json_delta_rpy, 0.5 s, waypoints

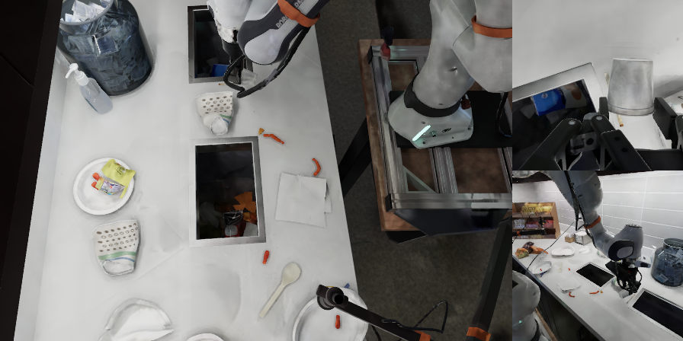R 473 -99 74, 1 -2 -100, 26 96 -2, 48. Camera 431 499 904, 0 -36 -93, -100 0 0

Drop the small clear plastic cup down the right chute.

{"arm": {"position": {"x": 59.6, "y": -84.6, "z": -18.7}, "rotation": {"roll": 1.1, "pitch": 0.5, "yaw": 1.1}}}
